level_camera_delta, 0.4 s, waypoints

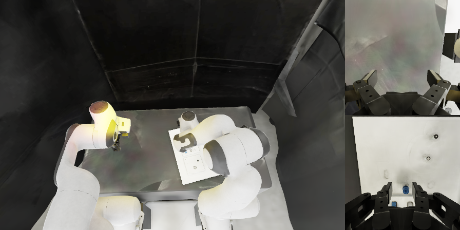R 67 1164 509, 0 100 1, 97 0 25, 35. L -297 911 401, -2 100 1, 3 1 -100, 85. Camera 1222, -2 85 52, 100 2 0

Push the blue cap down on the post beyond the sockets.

R642470554498503500495
